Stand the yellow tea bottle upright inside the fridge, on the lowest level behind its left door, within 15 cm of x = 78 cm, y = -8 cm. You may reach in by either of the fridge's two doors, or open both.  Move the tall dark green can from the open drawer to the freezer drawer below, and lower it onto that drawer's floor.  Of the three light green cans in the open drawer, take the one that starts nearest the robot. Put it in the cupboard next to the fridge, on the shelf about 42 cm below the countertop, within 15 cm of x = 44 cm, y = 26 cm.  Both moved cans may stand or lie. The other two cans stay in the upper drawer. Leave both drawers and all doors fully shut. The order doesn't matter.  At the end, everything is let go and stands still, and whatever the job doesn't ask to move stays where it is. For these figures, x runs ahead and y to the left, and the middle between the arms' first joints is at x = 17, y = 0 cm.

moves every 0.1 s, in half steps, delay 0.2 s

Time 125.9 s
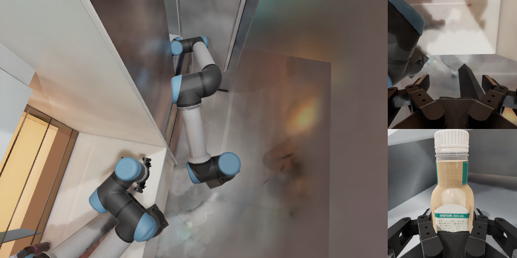C573 R420797432421528446449517584054 L449749271500600500520500598085

R475508417509468534490
R484508447507480521490
R494504477503492509490
hold
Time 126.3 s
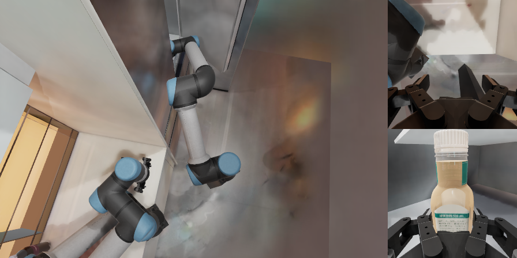C573 R415798417429516432431502573054 L449749271500600500520500598085

hold
hold
hold
hold
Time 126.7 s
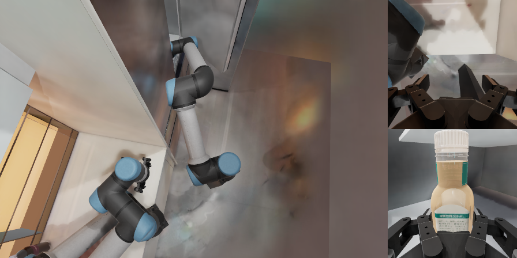C573 R415798416429516431430500571054 L449749271500600500520500598085

R500500500
hold
R500504500
hold
R500506500
R500506498
R500508498
R500508498
R500508500
R500510498
R500512498
R500510498
R500510500
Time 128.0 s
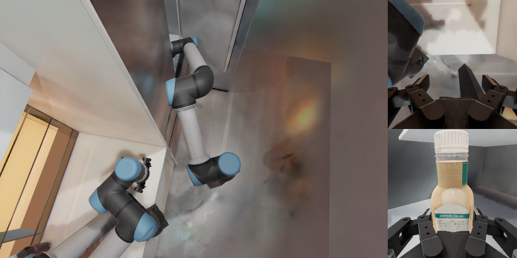C573 R415799415430516431430500571054 L449749271500600500520500598085

R500512500
R500512500
R500510498
R500510498
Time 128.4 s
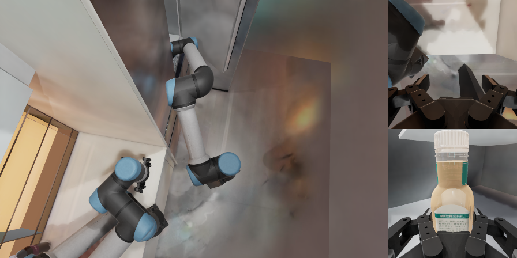C573 R415800416430516431430500571054 L449749271500600500520500598085

R500512498
R500512500
R500512500
R500512498
